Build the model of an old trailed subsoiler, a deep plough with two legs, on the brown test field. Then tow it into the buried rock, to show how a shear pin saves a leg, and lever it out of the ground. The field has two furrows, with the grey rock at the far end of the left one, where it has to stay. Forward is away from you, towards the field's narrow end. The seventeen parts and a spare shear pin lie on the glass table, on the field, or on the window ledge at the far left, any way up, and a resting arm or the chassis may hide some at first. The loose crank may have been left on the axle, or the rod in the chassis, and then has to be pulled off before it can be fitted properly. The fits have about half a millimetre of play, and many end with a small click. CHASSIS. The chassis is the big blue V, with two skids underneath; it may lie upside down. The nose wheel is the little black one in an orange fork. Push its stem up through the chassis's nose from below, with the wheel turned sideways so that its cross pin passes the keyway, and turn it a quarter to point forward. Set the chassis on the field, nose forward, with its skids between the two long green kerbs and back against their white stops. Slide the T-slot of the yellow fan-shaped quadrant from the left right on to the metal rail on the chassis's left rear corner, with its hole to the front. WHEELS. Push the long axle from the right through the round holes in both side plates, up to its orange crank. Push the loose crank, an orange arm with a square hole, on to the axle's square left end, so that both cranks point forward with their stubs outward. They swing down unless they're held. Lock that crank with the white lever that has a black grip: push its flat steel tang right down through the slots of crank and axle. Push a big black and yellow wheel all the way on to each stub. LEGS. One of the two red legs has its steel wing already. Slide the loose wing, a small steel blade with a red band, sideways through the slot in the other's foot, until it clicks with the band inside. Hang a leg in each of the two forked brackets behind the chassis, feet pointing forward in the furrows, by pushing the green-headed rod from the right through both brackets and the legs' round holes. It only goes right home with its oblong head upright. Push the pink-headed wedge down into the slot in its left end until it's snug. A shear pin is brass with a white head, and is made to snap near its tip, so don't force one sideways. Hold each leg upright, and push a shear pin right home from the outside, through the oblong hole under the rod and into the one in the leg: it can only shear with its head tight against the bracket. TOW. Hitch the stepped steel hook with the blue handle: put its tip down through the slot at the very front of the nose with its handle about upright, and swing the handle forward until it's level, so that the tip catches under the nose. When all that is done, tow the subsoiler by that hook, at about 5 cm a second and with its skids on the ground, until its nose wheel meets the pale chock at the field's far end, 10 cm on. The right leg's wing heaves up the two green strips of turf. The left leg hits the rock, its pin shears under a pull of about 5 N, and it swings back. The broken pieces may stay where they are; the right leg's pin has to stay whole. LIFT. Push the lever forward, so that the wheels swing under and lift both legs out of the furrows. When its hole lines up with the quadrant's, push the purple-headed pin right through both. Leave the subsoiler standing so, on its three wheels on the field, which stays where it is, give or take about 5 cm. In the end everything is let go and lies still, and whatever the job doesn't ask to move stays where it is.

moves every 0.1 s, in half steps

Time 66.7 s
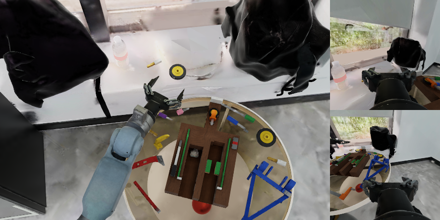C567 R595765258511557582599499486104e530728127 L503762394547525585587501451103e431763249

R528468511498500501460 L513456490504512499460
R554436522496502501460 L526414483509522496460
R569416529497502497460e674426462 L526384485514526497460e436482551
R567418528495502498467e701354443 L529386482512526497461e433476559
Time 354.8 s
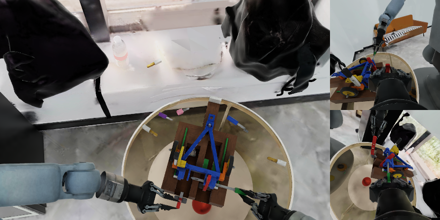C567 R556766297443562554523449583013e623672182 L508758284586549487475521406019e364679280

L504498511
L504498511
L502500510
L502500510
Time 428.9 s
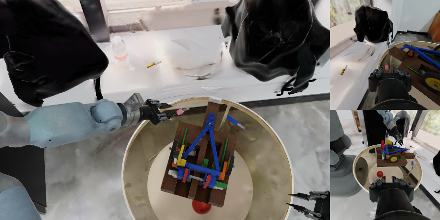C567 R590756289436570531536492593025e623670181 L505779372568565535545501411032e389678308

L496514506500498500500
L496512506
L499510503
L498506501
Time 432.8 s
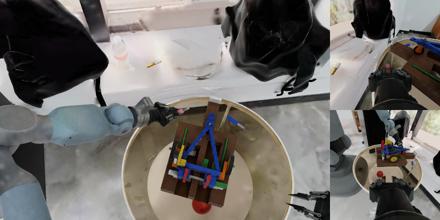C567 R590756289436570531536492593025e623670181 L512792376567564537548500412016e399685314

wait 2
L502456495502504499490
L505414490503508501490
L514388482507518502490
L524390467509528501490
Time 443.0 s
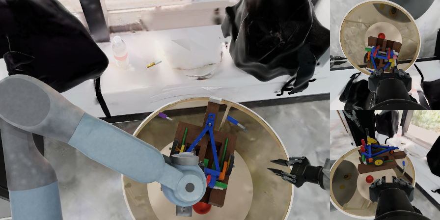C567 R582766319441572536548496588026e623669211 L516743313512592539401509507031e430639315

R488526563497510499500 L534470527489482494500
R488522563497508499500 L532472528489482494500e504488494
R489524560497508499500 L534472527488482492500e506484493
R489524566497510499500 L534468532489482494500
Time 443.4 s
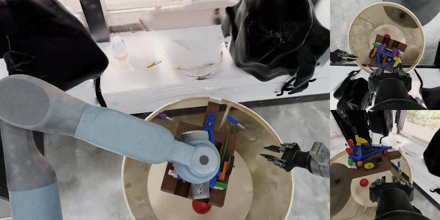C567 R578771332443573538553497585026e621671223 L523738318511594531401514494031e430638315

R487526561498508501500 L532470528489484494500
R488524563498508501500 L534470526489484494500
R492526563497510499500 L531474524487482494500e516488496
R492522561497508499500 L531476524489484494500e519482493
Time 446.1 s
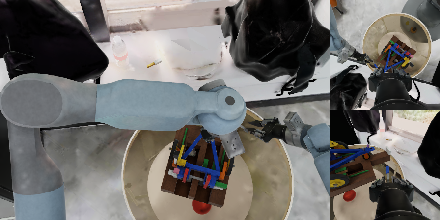C567 R571783358448575542563500578026e609681247 L536726327513598517407518468031e437632312

R495510504
R495510504
R495512504498500501500
R495512504
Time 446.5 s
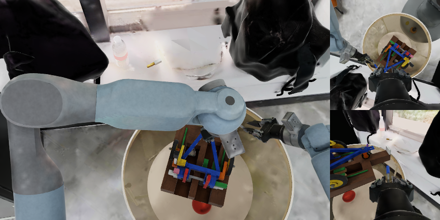C567 R570785359448575541563501578026e608683249 L536726327513598517407518468031e437632312

R497510503
R497510503
R495510504e492496512
R493510505e490494513
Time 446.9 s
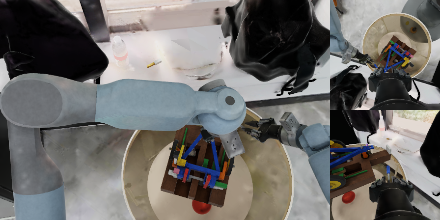C567 R569788359447574541563502578026e607684250 L536726327513598517407518468031e437632312

R500512504
R500510506
R497512503
R494514502
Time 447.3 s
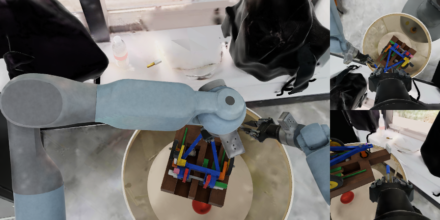C567 R569789360448575541563501578026e605684252 L536726327513598517407518468031e437632312

R495512504
R495512504
R495512504
R497510503
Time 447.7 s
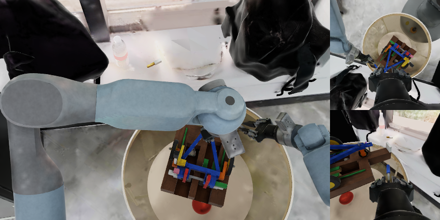C567 R568792361448575541563501578026e604686253 L536726327513598517407518468031e437632312

R499506503e493494509
Re496490506
hold
hold
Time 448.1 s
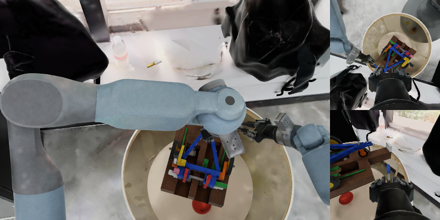C567 R567793361447575541563502578026e603685254 L536726327513598517407518468031e437632312

hold
hold
R500498500500500500475
R500500500500500500475
R500500500500500500485
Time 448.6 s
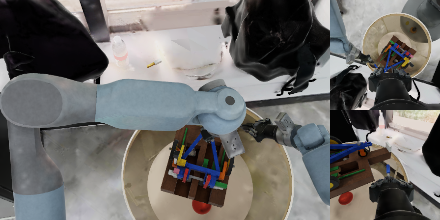C567 R568792361448575541563501578007e604685254 L536726327513598517407518468031e437632312

R500500500500500500494
R500500500500500500494
R499500498500500500494
R499500498
R500500500
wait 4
R495472493503502501494
R491442488505504502494
R489430487505504502494
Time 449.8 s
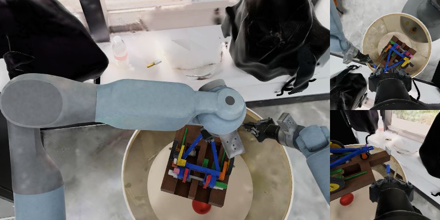C567 R568785360449574544565499576007e607680249 L536726327513598517407518468031e437632312

R471438475513508506494
R461446460521512509494
R460462451516510509494 Le502488493
R452460454516508509494 Le501486491
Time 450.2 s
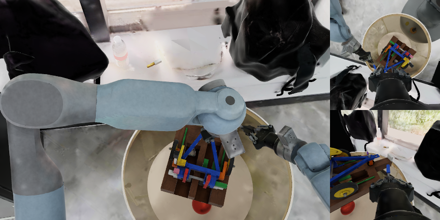C567 R563776354451565558572493569007e616675236 L536727327513598517407518467031e438631312

R451450457521512509494
R461462455516510509494
R456462453516508509494
R459454456521512509494
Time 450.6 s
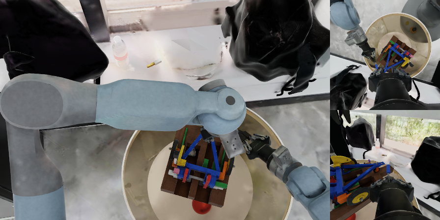C567 R557766346454553571579487560007e621675224 L535726327513598517407518467031e438630311

R460462458516510509494
R458464454516510509494
R460456453519514510494
R461466455514510509494
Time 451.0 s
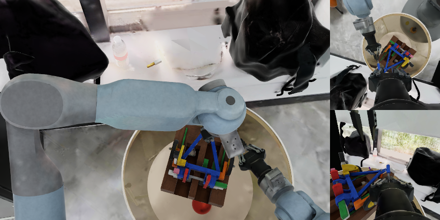C567 R551758338459540582585484551007e623677214 L535726327513598517407518467031e438630311

R458464454516510509494 Le500490494
R466460457518512508494 Le500490494
R463470454514510509494
R477482475508506505494
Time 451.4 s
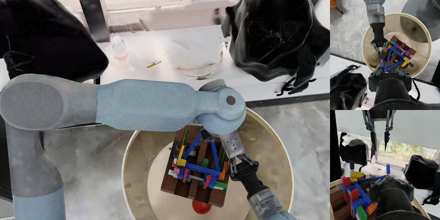C567 R545751331464528589589482542007e624680209 L536726327513598517407518467031e438629310

R480488478506504504494
R486480480508506503494
R482484477507504506494e499496509
R486486482506504504494e499492513
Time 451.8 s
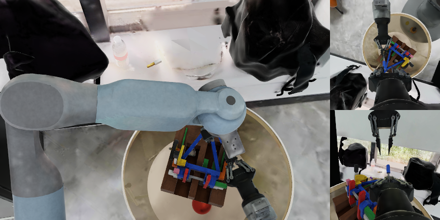C567 R543748327467522592591483537007e624680209 L536726327513598517407518467031e438629310

R489490487504504500494
R487490490505502502494
R489492489
R492494490503502501494
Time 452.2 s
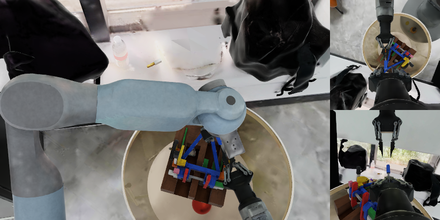C567 R541745326469519593592482535007e624680210 L536726327513598517407518467031e438629310

R494492491505504502494e498494516
R492494490e497492520
R493496494
R497496499
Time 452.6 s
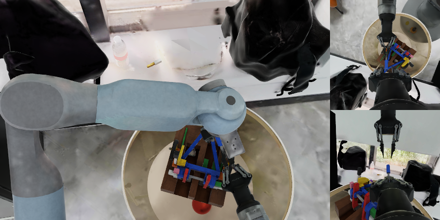C567 R541745324470517594593483533007e623679212 L536726327513598517407518467031e438629310

hold
hold
L501506502
L503512503
L503516503
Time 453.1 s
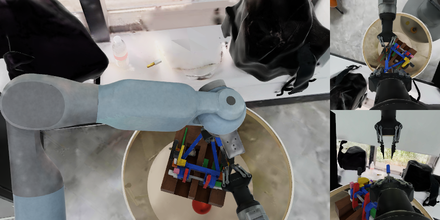C567 R540745324470517594593483533008e623679212 L536728327513598517407518467031e439630311

L503516503
L502514506
L502514506
L501512504
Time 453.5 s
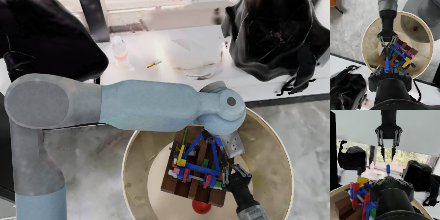C567 R540745324470517594593483533008e623679212 L537730328513598517407518467031e440631311

L503512501
L503514503
L501516504
L501516504
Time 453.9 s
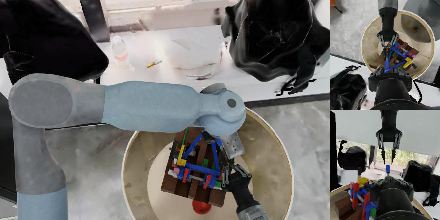C567 R540745324470517594593483533008e623679212 L537733328513598517407518468031e440632312

L501516504
L504516505
L502516506
L501514504
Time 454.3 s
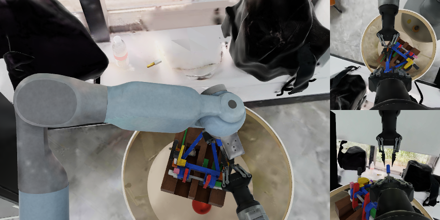C567 R540745324470517594593483533008e623679212 L538736329513598517407518468031e442634313

L501514504e502518510
L503516503e502518510
L503516501
L501514504
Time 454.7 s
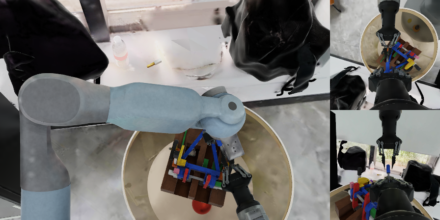C567 R540745324470517594593483533008e623679212 L538739329513598517407518468031e442636314

L501514504
L501512504
L501508502
hold
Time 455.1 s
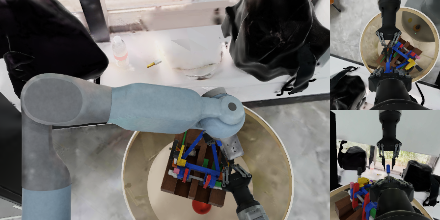C567 R540745324470517594593483533008e623679212 L538740330513598517407518467031e443637315

hold
hold
L498500501500500500469
L500500500500500500469
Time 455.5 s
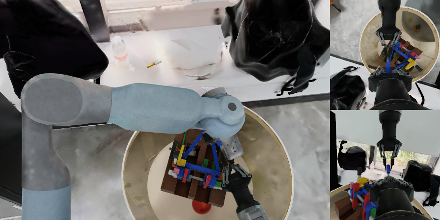C567 R540745324470517594593483533008e623679212 L538740330513598517407518467018e443637315

L500500500500500500480
L500500500500500500486
L500500500500500500486
L500500500500500500486
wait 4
R500498500500500500514
R501498502500500500513
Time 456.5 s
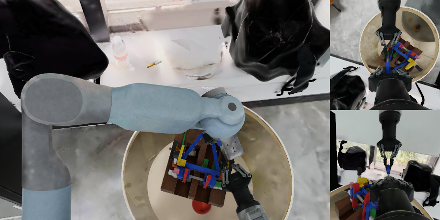C567 R540744324470517594593483533013e623679212 L538741330513598517407518467015e443637315

R501498502500500500511
hold
hold
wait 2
R509496475 L478484515504502500490
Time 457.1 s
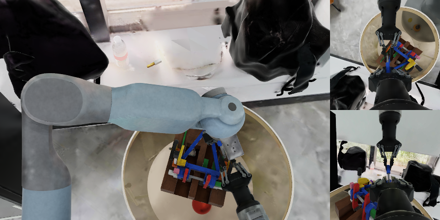C567 R541744324469517594593483533020e624679211 L538740330513598517407518468015e441637315

R517492450 L457468528507504502490
R519494439 L445460534507504502490
R531494458496500500500 L447460534509506501490
R544496476489498498500 L446462532510506503490
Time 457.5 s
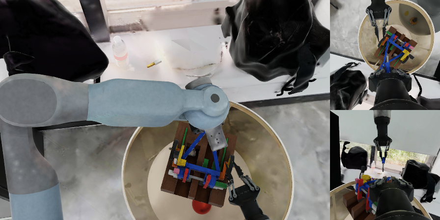C567 R546743314469520593592483535020e625676196 L527733337513597522406519473015e432633312

R554492485488500496500 L447462529508504503490
R559492496487500494500 L448462531507504502490e446494487
R561496508484498493500 L447460536509506501490e443496486
R567494517484498493500 L448460533509506501490
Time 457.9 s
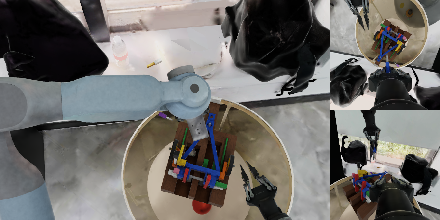C567 R557743313468532589591485539020e623673181 L517725344512595528404519477015e421631309

R544492513492500497500 L470476516
R546494512492500497500 L476484522511506502490
R560502511483496494500 L471484537519512505490
R569494518484500493500 L471482537517510506490
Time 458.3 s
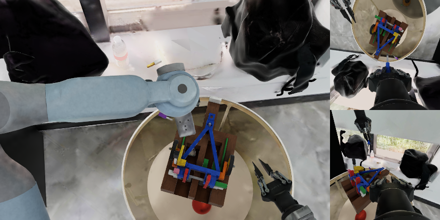C567 R567743315467542584590486542020e622672175 L511721351512592537403518485015e416630306

R569492518484500493500 L482490531519512505490
R570496515483498494500 L490496534523514504490
R571492517487500494500 L491502525517512504490
R569496516484498493500 L494504524517512506490
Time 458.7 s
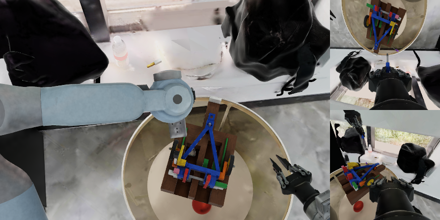C567 R580743317467554578588488546020e622671175 L509720358513586549401517496015e414629305

R570500515480498493500 L498502529522514506490
R569494518484500493500 L500506522519512505490
R539496511494500496500 L505512524521514505490
R515498505 L512516530526518507490
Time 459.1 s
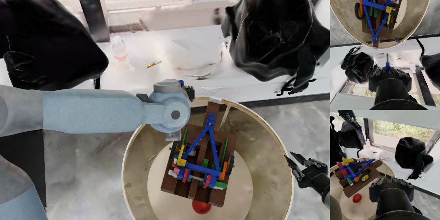C567 R589742320468561572587489548020e622669179 L510720365516577562401513509015e416628305

L527534520527518509490
L545548510525516509490
L532540500513510506490
L533538491506506504490
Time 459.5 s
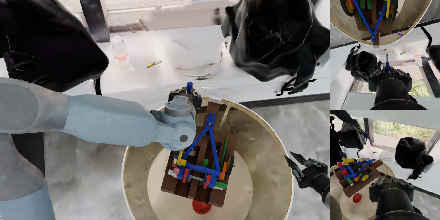C567 R589742320468561572587489548020e622669179 L517727368519567572402506519015e426629309

L546538493507506502490
L556548484508506503490e570528526
L531528492
L535530491503504501490
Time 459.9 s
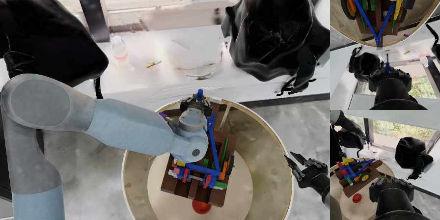C567 R589742320468561572587489548020e622669179 L526734366520564574403504523015e437633313

L547534494507504502490
L551544489508506503490
L532530494e534536517
L518528497e514540518
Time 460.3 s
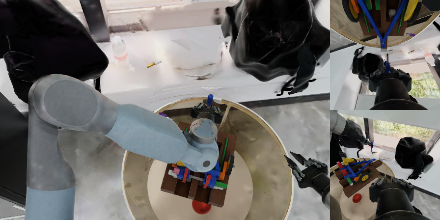C567 R589742320468561572587489548020e622669179 L534741364522561576403501526015e447639315

L516530496500500500490
L515530494
L511522496503502501490
L508518499e500538515
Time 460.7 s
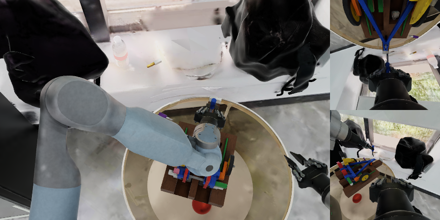C567 R589742320468561572587489548020e622669179 L537745363522560577404501527015e450643317

L506516500e492544518
L506518498
L506512498
L506508500502500499490
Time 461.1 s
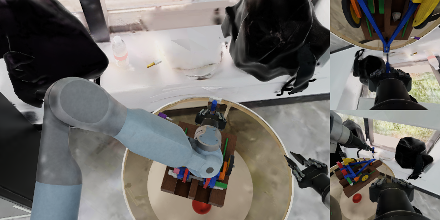C567 R589742320468561572587489548020e622669179 L538748363522560577404501527015e449649320

L506510498e495534510
L504510499e490538513
L499510498
hold
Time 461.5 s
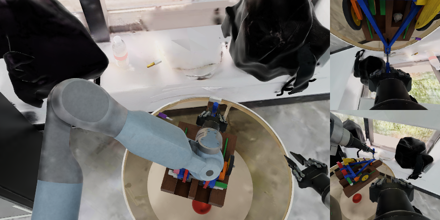C567 R589742320468561572587489548020e622669179 L539750362522560577404501527015e449654321

L500498504
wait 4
L498498501
L497500499501502502490
L499504496
L499510496e492522507
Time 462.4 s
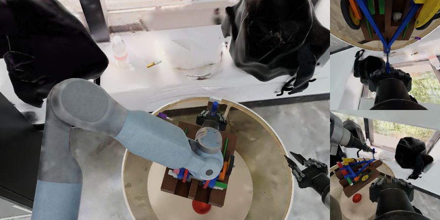C567 R589742320468561572587489548020e622669179 L539750363523559577404500528015e448654321

L499512496e490528508
L498516494
L501510497
L499508498
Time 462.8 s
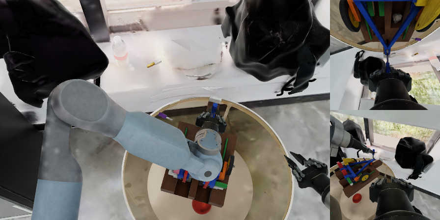C567 R589742320468561572587489548020e622669179 L538752362523559577404500528015e447658322

L499510498
L499510498e495520504
L499512498e495524504
L499512498
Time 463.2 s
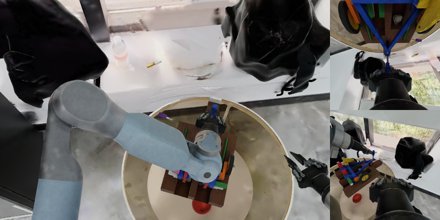C567 R589742320468561572587489548020e622669179 L538754362523559577404500528015e447661323

L499510498
L499508498
L500504500
hold
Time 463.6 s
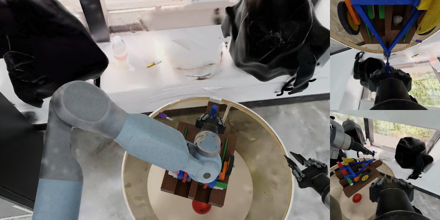C567 R589742320468561572587489548020e622669179 L538755362523559577404500528015e447662323

hold
hold
hold
L499504498
L499506498
L499506498
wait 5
L501504504486500503508
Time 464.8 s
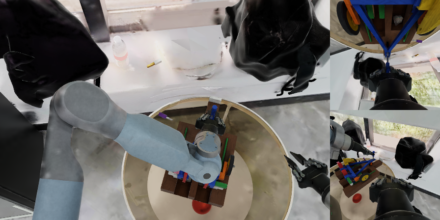C567 R589742320468561572587489548020e622669179 L539755362522561576404500528015e447662323

L502506510471500507500
L501508514465498509500
L501508514467498509500
L502508516476498505500
